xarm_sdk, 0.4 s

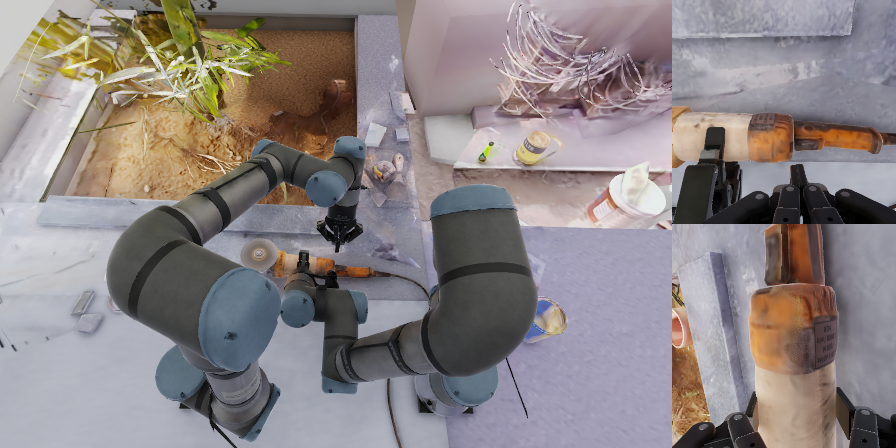R 312 81 42, 64 4 -77, -77 9 -63, 65. L 338 -19 129, -38 8 -92, -3 -100 -7, 2. Camera -91 -8 1026, 49 -1 -87, 2 -100 2
right.set_servo_cartesian([311.7, 80.8, 41.6, -140.7, 5.3, -92.6])
right.set_gripper_position(630)
left.set_servo_cartesian([338.5, -19.1, 128.8, -175.6, 22.5, 0.2])
left.set_gripper_position(15)

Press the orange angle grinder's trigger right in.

right.set_gripper_position(233)
left.set_servo_cartesian([323.6, -38.4, 110.5, -175.9, 23.7, -1.4])
